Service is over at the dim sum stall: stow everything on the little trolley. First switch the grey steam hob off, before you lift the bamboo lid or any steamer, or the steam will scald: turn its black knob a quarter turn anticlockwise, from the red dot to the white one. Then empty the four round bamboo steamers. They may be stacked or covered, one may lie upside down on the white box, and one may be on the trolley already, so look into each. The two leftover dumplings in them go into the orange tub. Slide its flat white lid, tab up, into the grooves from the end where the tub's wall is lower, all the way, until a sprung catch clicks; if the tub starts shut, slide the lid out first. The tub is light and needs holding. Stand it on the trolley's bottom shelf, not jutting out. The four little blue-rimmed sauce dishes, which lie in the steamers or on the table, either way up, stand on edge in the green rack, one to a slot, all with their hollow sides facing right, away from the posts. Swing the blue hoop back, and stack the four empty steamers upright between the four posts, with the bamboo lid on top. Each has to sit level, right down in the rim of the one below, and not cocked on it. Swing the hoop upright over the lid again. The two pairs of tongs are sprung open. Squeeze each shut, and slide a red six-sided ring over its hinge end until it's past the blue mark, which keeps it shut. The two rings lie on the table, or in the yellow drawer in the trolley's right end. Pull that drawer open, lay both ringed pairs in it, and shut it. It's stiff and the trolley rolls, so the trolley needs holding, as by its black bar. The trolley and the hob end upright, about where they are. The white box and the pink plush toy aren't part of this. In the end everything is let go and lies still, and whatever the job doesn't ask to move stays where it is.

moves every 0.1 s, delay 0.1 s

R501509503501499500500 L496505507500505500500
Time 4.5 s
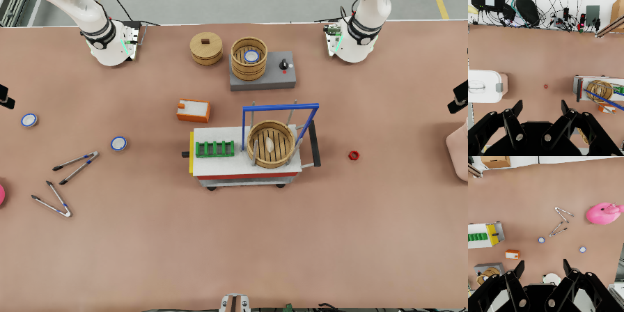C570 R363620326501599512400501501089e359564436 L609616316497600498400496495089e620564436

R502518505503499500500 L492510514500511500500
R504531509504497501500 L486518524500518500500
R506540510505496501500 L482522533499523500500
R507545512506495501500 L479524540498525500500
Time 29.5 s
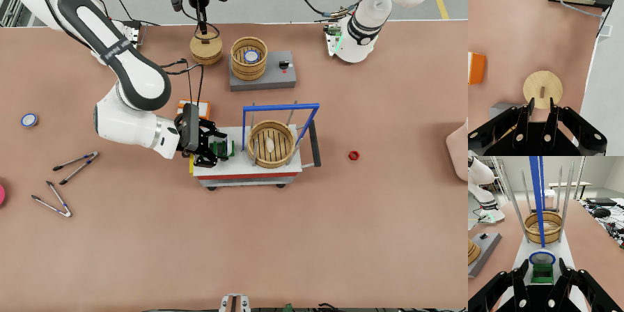C570 R487682326581559503504500400074e376583407 L461700462501600500487500599040e568583439

hold
hold
L500506499500504500500
L499512497500508500500
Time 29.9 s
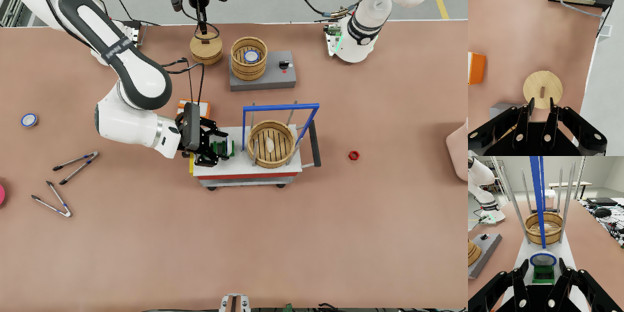C570 R487682326581559503503500400074e376583407 L461700462501600500487500599040e568584438

L498519497500510500500
L497524497501511501500
L496520498502509501500
L496518499502506501500
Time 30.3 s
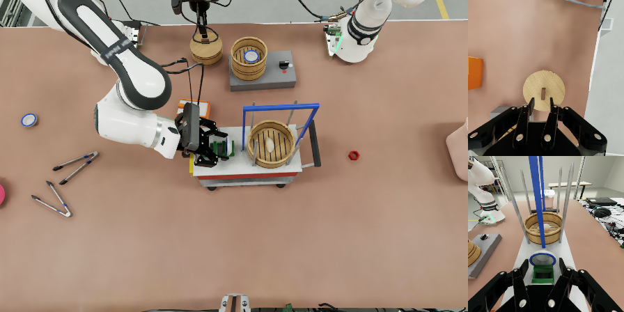C570 R487682326581559503503500400074e376583407 L462705461501600499494501600040e566585438

L497515499501504501500
L496512499501503502500
L496510499501502502500
L497510500
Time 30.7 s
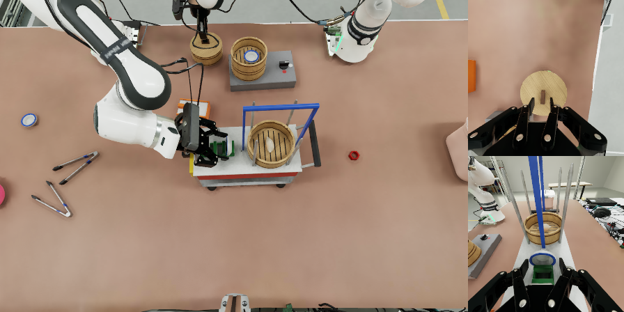C570 R487681326581558503503500400074e376583407 L461710461501600500497500600040e564588436

L498510500
L498510500
L498509500
L498506501
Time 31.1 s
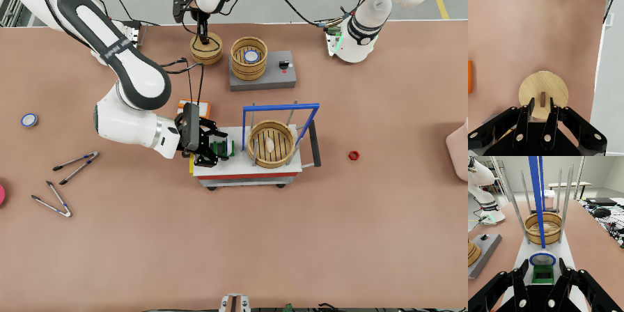C570 R487681326581558503503500400074e376583407 L461713460501600500497500600040e563589436

L498504501
L498501500
L498500500
L498500500
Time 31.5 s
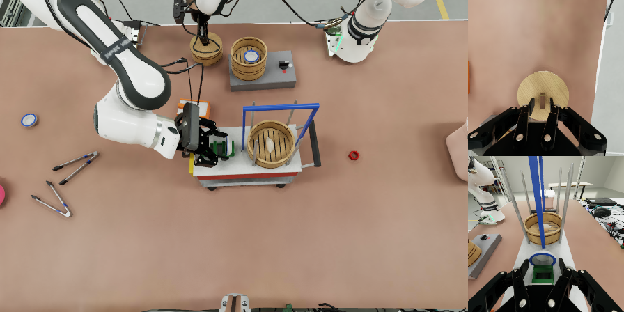C570 R487681326581558503503500400074e376583407 L461714461501600500497500600040e562590436

L498500500
hold
hold
hold
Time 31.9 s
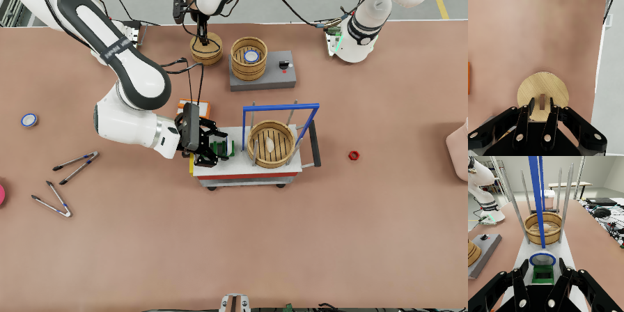C570 R487681326581558503503500400074e376583407 L461714461500600500497500600040e562590436

hold
hold
L501498499
L500498499
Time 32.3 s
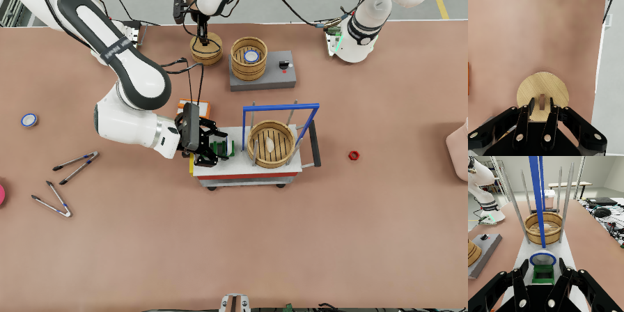C570 R487682326581559503503501400074e376583407 L461714461500600500498500600040e562590436

L500498499500501500460
L500498499500500500460
L500498499500500500461
L500498499500500500478
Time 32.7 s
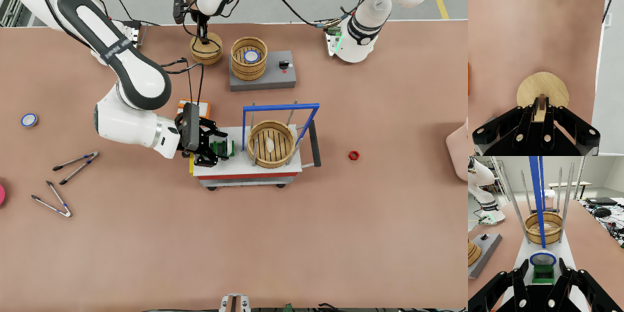C570 R487682326581559503503501400074e376583407 L461714461500600500499500600017e562590436

L500498499500500500487
L500498500500500500487
L500498500500500500487
hold
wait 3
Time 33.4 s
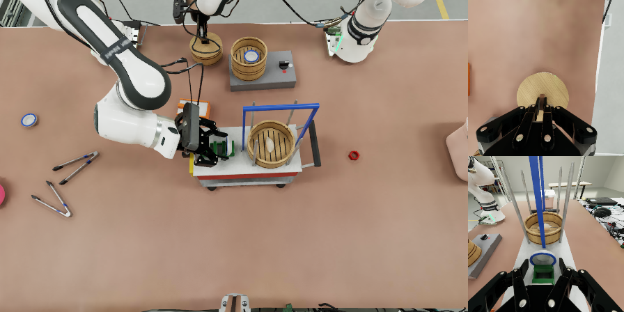C570 R487682326581559503503501400074e376583407 L461714461500600500499500600012e563589436

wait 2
L501491500
L501482500
L504468497
L508457495
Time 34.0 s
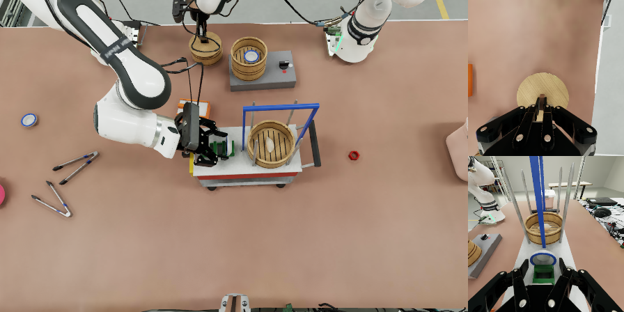C570 R487681326581559503503500400074e376582407 L460712460499600500499500600012e564588436

L510455494
L514454489
L519457486
L521459483
